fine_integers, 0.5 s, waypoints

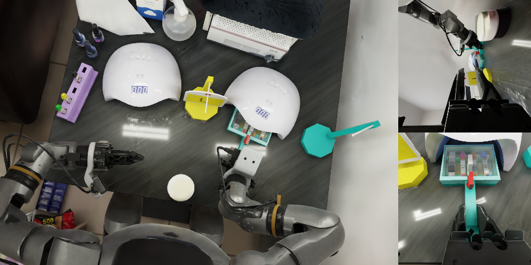R 231 -156 14, 66 -15 -74, -22 -97 0, 18. L 178 87 99, 14 -99 0, 13 2 -99, 19. Camera 146 30 859, 15 -9 -99, 17 -98 11
23072,-15609,1441,28384,-3219,11014,1799,17800,8728,9938,-123,20997,-20762,1949

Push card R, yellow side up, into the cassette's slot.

25324,-15563,1846,27985,-4084,11145,0,17793,8733,9914,-128,20991,-20748,1980
